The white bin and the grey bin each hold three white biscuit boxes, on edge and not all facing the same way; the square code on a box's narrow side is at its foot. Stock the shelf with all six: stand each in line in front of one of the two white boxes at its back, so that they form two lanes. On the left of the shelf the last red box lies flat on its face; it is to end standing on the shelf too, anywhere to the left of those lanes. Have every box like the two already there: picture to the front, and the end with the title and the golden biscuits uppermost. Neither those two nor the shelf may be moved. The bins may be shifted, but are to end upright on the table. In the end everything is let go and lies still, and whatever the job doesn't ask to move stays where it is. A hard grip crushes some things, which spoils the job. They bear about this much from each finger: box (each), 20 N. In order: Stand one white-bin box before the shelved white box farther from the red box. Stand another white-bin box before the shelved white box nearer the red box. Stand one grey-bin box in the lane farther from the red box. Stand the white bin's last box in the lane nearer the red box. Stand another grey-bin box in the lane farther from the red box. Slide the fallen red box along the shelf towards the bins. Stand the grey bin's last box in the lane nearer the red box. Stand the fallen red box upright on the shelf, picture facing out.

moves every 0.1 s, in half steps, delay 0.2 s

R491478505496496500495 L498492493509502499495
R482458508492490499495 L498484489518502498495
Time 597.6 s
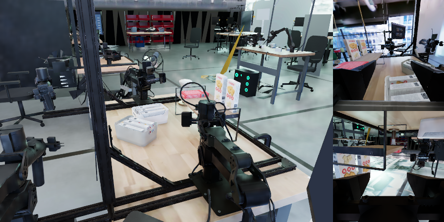C522 R540596484505509599400502505080 L487586576535497407407510465080

R446444528475472499491 L494494476540508492491
R412448545460456499491 L492516465561512487491
R387448559454446503491 L490530460570516485491
R381454563451442504491 L491534462571518483491
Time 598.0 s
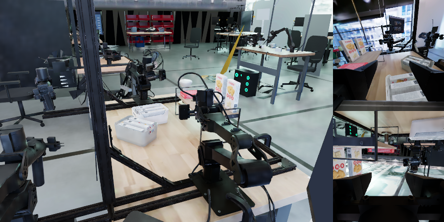C522 R530586489488525596401502487068 L486585571531519407406522474069

R379454558448444507491 L494536466570522480491
R380452550446448511491 L495538468571524478491
R390462539449456510491 L495538470571528478491
R400472532452464507491 L494534472568530479491
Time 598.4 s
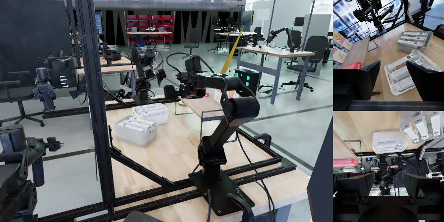C522 R506578500453555569413485453056 L485593564523560424409540504057

R428490525469478503491 L494536472567534481491
R451504520484488502494 L492536471567536481491
R480508514495496502500 L494532472565540482491
R493504506 L491530473564542484491
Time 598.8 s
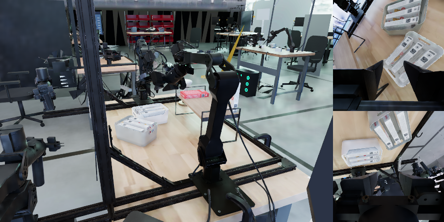C522 R491576505441567545423470444044 L483601558519587455420540544043

L490532470563544486495
L488532470563546486500
L489536472556540490500
L490542477548536493500
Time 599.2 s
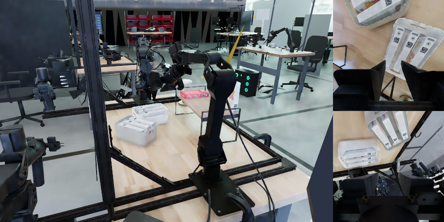C522 R490576506440567544424469444044 L481607553519597486439523576035

L495542485530522495500
L497538492516512498500
L499522497506504500500
L500508500
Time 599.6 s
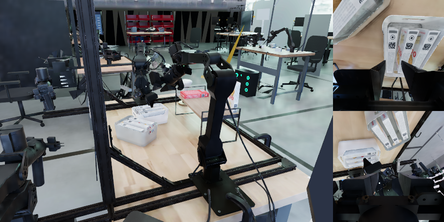C522 R490576506440567544424469444044 L480616549523597510458501591035

hold
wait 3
L499516497
L499532497501502498500
L498548499
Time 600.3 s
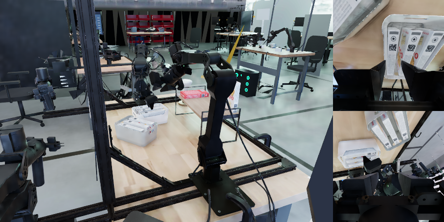C522 R490576506440567544424469444044 L480617549523597511458500591035

L500552500
L499546502500500500495
L500534500500500500495
L500518500500500500491
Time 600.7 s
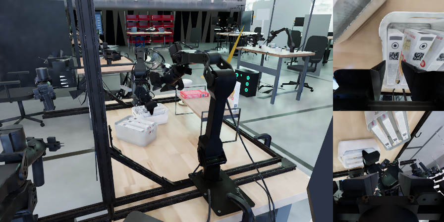C522 R490576506440567544424469444044 L479627549524596511459500591033

L500506500500500500491
L501500503500500500491
L501500503500500500491
L500500500500500500491
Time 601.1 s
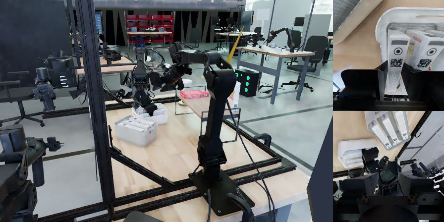C522 R490576506440567544424469444044 L479629549524596511459500591023

L500500500500500500495
L500500500500500500495
L500478500500500500495
L500456500500500500506
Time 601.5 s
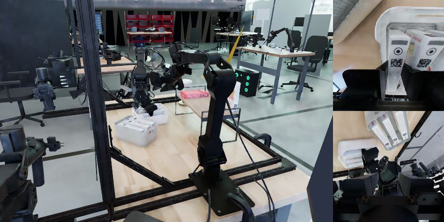C522 R490576506440567544424469444043 L479629549524597511459500591022

L501414498
L500388500498502499500
L496376488492518503500
L496380477489534506500
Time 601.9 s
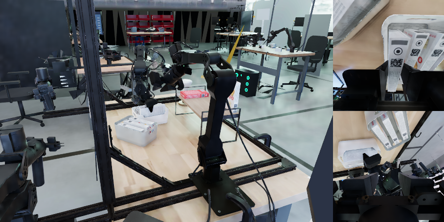C522 R490576506440567544424469444043 L479614548524597510459500591022

L491420456484562507500
L487458446482580508500
L486478437479588505500
L487476435475586503500
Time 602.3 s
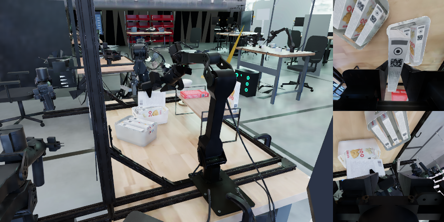C522 R490576506440567544424469444044 L478598541520598493497508600022

L487474439473584498500
L487474441470582495500
L488472448471570491500
L490474455476560491500
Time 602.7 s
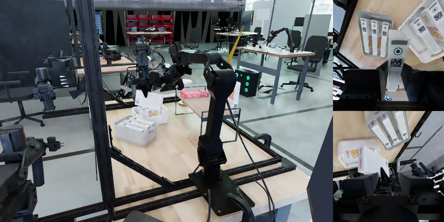C522 R490576506440567544424469444044 L475593528508594467552524582022

L499476470484540492500
L503478475490526494500
L503486486494512498500
L500496496
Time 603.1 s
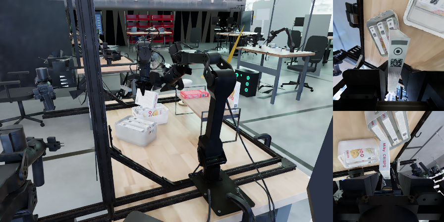C522 R490576506440567544424469444044 L475588521500589454576530558022

hold
hold
hold
hold
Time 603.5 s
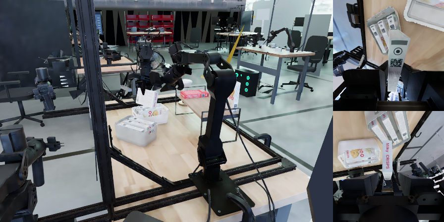C522 R490576506440567544424469444043 L475588520499589454577530556022

R493510508 L500498500500500500508
R487522516
R475532520
R472534523
R473528520500500500495
R479522515500500500495
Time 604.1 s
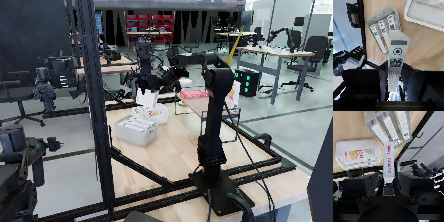C522 R486582510440567544424469444043 L475588520499589454577530556022

R488510508500500500491
R497502503500500500491
R500498500500500500491
R500500500500500500491
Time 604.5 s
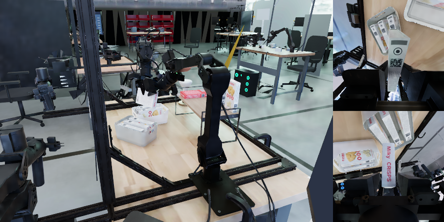C522 R483584512440567544424469444032 L475588520499589454577530556022

R500500500500500500491
R500500500500500500491
R500500500500500500491
R500500500500500500491
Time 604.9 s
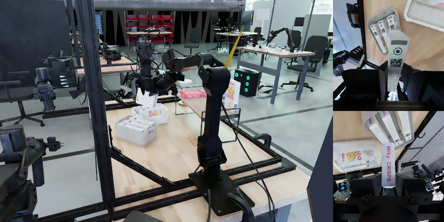C522 R483584512440567544424469444022 L475588520499589454577530556022

R500500500500500500491
R500500500500500500495
R500500500500500500495
R500500500500500500495 L502498501498500499523
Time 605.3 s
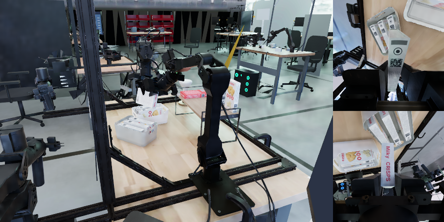C522 R483584512440567544424469444020 L475588520499589454577530556022

R500500500500500500506 L502496501500500500523
L500470517500500500514
L500444532
L500434539
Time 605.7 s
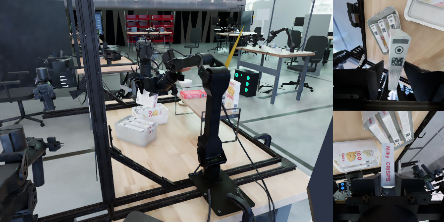C522 R483585512440567544423469444021 L475586521499588453577530556044

L501438535
R507504483494506504500 L505470536506492507495
R513508466488514508500 L506494539510486513495
R530496451471534519500 L514542553520468527492
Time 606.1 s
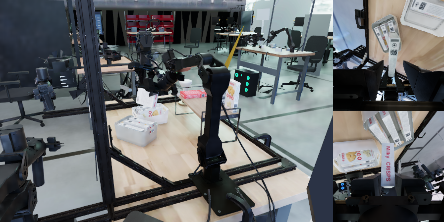C522 R484585511440567544423468445021 L475574528499589454576531557043

R545482445457550526500 L519576566527452541495
R553472448449562532500 L520590570532442549500
R552474454448564533500 L518584565532440549500
R552474467448564533500 L515576562531440547500
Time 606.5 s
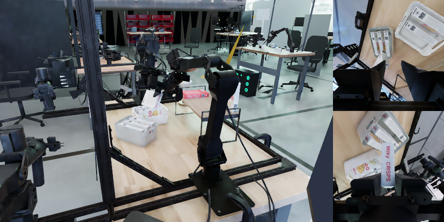C522 R491582501444569545418445482021 L479586540488594467547535581035

R551476475448564533500 L515574562533438547500
R548476487451564532500 L513570559531438547500
R546478492453564533500 L512568556532438545500
R548480499455566534500 L509568549530446540500
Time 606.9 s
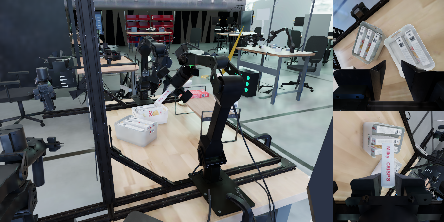C522 R501577496448573544438432539021 L482600552469592478497522597035

R548482504455566534500 L507568543525452535500
R554482510457568533500 L504556529515470523500
R555484513460566532500 L502546516508484512500
R553486512468558528500 L498524506505494504500
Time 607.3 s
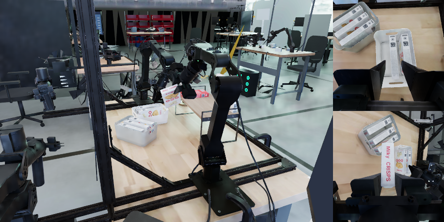C522 R510573496452575545475439575021 L483611560456587480464503593035

R549488511473552524500 L499510504
R538492508483536515500
R528494506489524511500
R514498503494512504500
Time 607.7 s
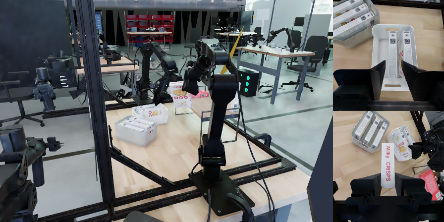C522 R522571499457577547522458588021 L483616561454586480460500592035

R504498501
hold
hold
hold
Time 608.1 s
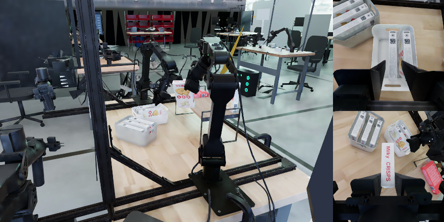C522 R523570499458577547526461588021 L483616561454586480460500592035

hold
R514496503496512505500 L500516500
R528496506491524512500 L500532500
R557492514484544519500 L500546500
R579490518480560524500 L501550498
R602488520481572527500 L500544500498500499495
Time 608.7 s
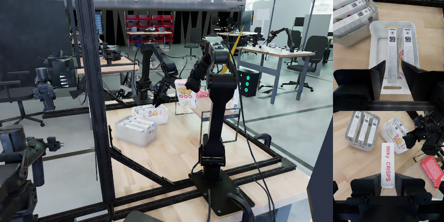C522 R529570501460577549542468585021 L483621562454586480460499592035

R613490523483574528500 L501534498498500499495
R624494523486572525500 L501518498500500500491
R624498523489568523500 L500506500500500500491
R607506518491554518500 L501500498500500500491
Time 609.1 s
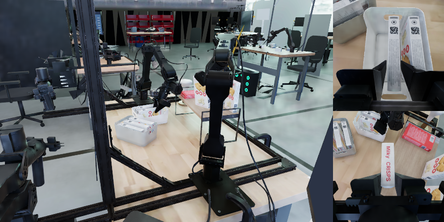C522 R552568505474578557583489554021 L483628561454586480460500592028

R589512515495540513500 L500498500500500500491
R558524510497524507500 L500498500500500500491
R539532509500514504500 L500500500500500500491
R517534505 L500476500498500499491
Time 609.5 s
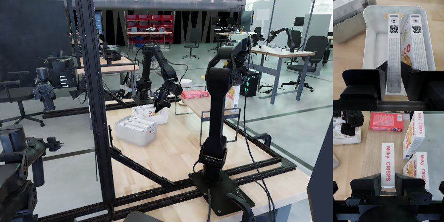C522 R570570508484578560596499527022 L483628562454586480460500592021

R504530501 L500452500500500500495
R497516501500500500514 L503408499500498500495
R497504501500500500512 L503378499502496501495
R500500500500500500508 L517372494507468505506
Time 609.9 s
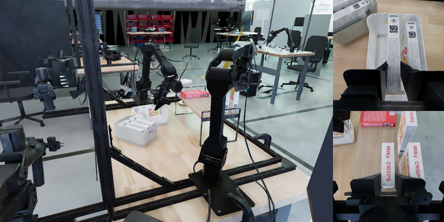C522 R572576509485578561597500525025 L483619561454587480460500592021

L533382487512442509500
R502480490 L547414484518420514500
R505456481 L549438485519412518500
R490426466500496500500 L549456485519408523500
